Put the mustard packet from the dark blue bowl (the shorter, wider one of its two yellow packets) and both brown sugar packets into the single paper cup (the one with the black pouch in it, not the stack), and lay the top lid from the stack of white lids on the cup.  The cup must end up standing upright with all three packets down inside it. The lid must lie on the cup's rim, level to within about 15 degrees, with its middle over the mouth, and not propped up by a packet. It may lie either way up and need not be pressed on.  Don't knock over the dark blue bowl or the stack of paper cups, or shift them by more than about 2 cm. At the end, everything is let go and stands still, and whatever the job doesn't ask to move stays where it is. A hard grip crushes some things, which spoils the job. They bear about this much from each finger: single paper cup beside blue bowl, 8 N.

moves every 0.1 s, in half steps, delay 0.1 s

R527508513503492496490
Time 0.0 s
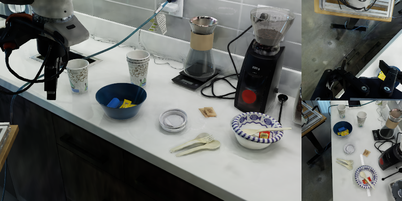C531 R437614444484598512487486598089e330524442

R552516525504482495490
R569522531505476493492
R584524539508472494500
R592524541508470494500
R598524543510470493500
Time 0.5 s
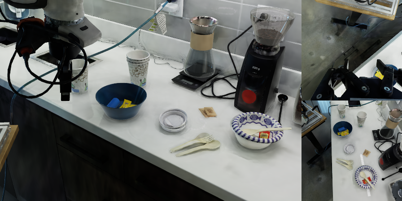C531 R443617447486598512478485596078e335523442

R580518532508476494500
R580518532508476494500
R586518533508474494500
R593520539510470493500
R579516533508476494500
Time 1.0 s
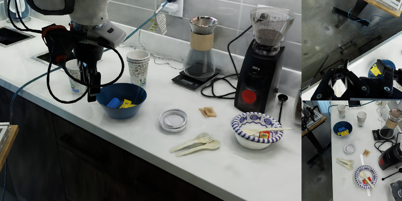C531 R458622454489598513460483590078e350521443

R580520532508476494500
R586520533510474493500
R595522538510470493500
R580518532508476494500
R583520533508474494500
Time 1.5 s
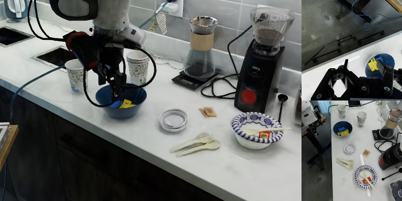C531 R471626461491598516446482582078e364521445

R589520534507474492500
R596522539509470491500
R580518532508476494500
R584522534508476494500
R590522536509474491500
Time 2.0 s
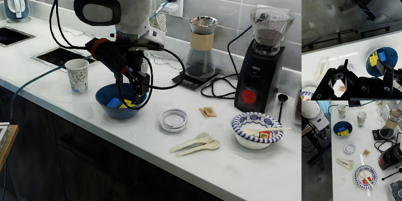C531 R484630466492598518433482572078e377524448

R597524541509470491500
R582520535507476492500
R583522537507474492500
R590522541509472491500
R598524543509470491500
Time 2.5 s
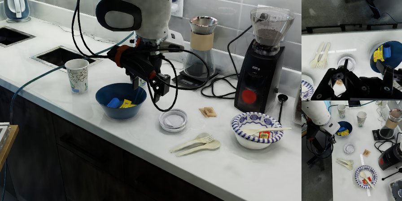C531 R496634471494598520423482562078e387528451

R582520535507476492500
R585522536507476492500
R590524538509472491500
R599524540510470490500
R583520533510476493500
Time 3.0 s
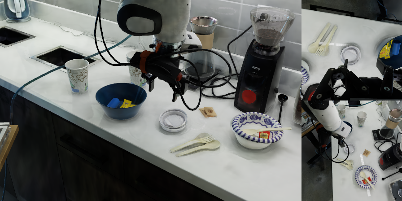C531 R511638479496597522413485546078e400535454

R583524533508476494500
R585524536509476495500
R592524541509474495500
R575520535510480497500
R576526536510478497500
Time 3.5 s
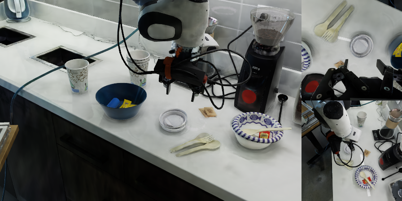C531 R523643484498597524407489535078e410543456

R577530538510474497500
R584534543511470494500
R569530536510476497500
R567538537511472494500
R562540535511470494500
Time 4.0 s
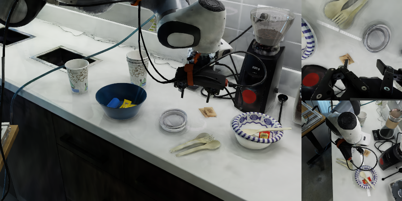C531 R537649492498596527402492520078e422558458

R559540534511468494500
R552534529509474495500
R542534523509476495500
R530530518507476496500
R521526514507478496500
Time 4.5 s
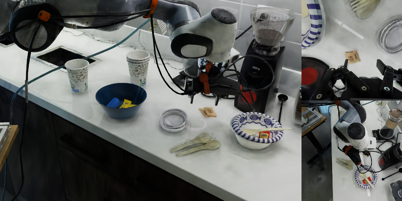C531 R545657497497595531400495505078e429572458

R516520509505480497500
R511516508505484497500
R510514506505484497500
R507514505504486498500
R507514505504486498500
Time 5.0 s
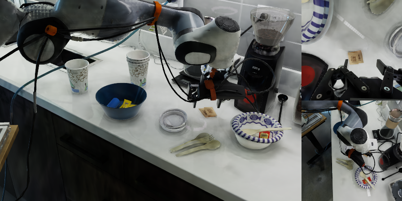C531 R547661500497594533400498496078e432578459

R505512504504488498500
R504508503502490499500
R502502499502492499500
R501498497500494500500
R500498496
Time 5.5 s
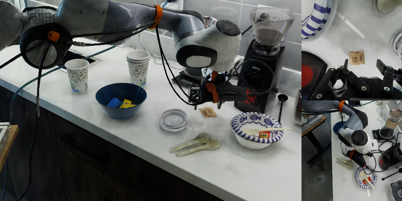C531 R548663501497594534400499492078e433582459

R500498496
hold
hold
hold
hold
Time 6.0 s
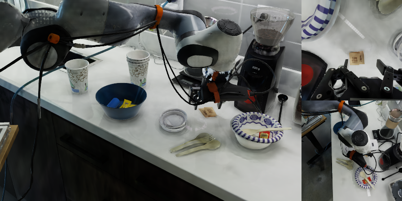C531 R548663500496594534401499490078e433583459

hold
hold
hold
hold
R500508509500500500506
R501516515500502500506
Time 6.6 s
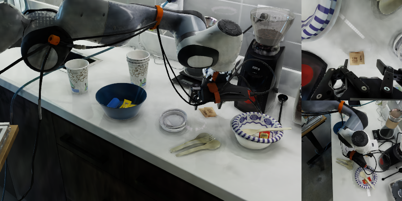C531 R548663500496594534401499489078e433584459

R503520519500502500506
R506522520
R507520517
R507520517
R508518514
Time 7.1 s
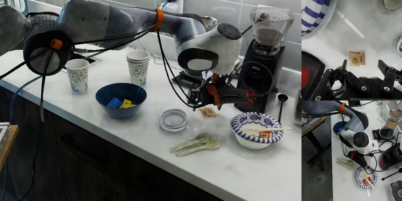C531 R548666503495594534401499489085e434586459

R508518514
R508514511499506498500
R507510510499506498500
R508504507499506498500
R508502507499506498500
